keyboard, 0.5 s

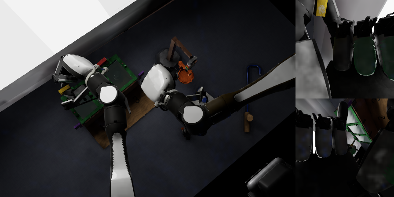R 65 1071 274, 0 100 0, 64 0 -77, 69, tips 26 121 72, 30 27 78, 19 75 5, 35 73 -7, 50 72 -24. L -254 1094 282, -28 96 -9, -48 -6 87, 10, tips 39 -96 64, 37 -60 66, 19 -76 8, 34 -74 -5, 46 -74 -24. Camera 1218, 0 97 22, 100 0 0

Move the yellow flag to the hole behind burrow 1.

R> z6 L> a1 f13 x10
